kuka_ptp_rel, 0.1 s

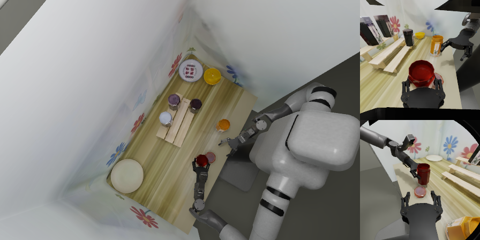R joints -19 39 -55 -114 4 1 1, 179 87 123, 41 86 -31, 90 -44 0, 72. L joints 34 56 6 -94 -32 -24 -50, 264 212 93, 35 -87 -35, -93 -38 -1, 70. Camera 386 260 1259, 10 -17 -98, -87 -50 0

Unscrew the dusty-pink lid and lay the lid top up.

R: GRIP(72.4)
L: PTP_REL {A1 2.44, A2 -0.21, A3 -0.38, A4 -2.29, A5 1.47, A6 -0.02, A7 2.25}
L: GRIP(30.0)
